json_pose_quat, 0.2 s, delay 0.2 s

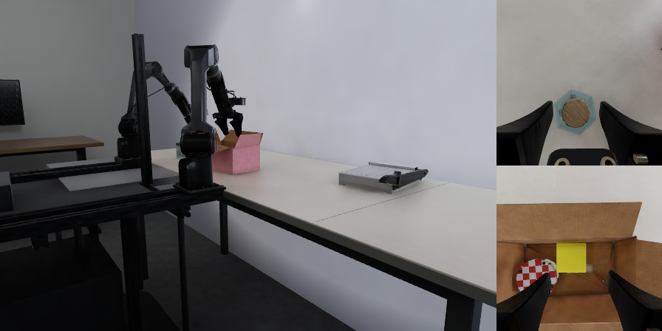R 304 -19 152, 34 4 -94, 12 -99 0, 72. L 387 381 94, 36 -36 -86, -69 -72 1, 59. Camera -471 -1174 271, 58 79 -18, 80 -60 -1
{"right": {"position": [0.304, -0.019, 0.152], "rotation": [0.011, -0.983, -0.058, -0.174], "gripper": 0.072}, "left": {"position": [0.387, 0.381, 0.094], "rotation": [0.101, 0.896, -0.359, 0.241], "gripper": 0.059}}

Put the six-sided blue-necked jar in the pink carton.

{"left": {"position": [0.386, 0.380, 0.092], "rotation": [0.096, 0.896, -0.361, 0.242], "gripper": 0.060}}
